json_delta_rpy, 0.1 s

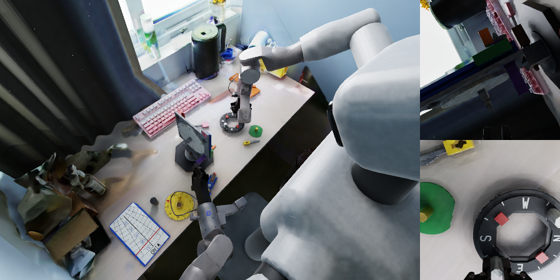R 423 -252 39, 0 0 -100, 76 65 0, 12. L 338 81 126, 87 -49 -9, 14 42 -90, 11. Camera 91 256 798, 37 -36 -85, -69 -72 0

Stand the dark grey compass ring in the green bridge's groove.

{"right": {"position": {"x": -2.0, "y": 2.6, "z": -0.3}, "rotation": {"roll": 1.0, "pitch": 0.9, "yaw": -0.1}, "grip": 0.00}}
